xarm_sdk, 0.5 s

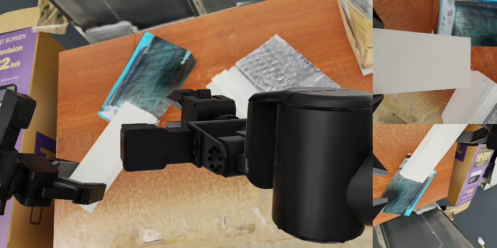R 352 -60 178, 56 56 -60, 82 -27 51, 31. L 291 119 115, 9 -50 -86, -59 -72 36, 84. Camera 106 -225 739, 36 25 -90, -8 -95 -29
right.set_servo_cartesian([352.2, -59.7, 178.1, 139.6, -37.7, 99.4])
right.set_gripper_position(245)
left.set_servo_cartesian([291.4, 118.5, 115.1, 157.4, -20.9, -30.9])
left.set_gripper_position(668)

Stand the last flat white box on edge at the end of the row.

right.set_servo_cartesian([337.7, -34.2, 209.4, 130.1, -25.4, 130.5])
right.set_gripper_position(292)
left.set_servo_cartesian([358.1, 64.5, 147.6, 139.8, -24.0, -46.7])
left.set_gripper_position(553)
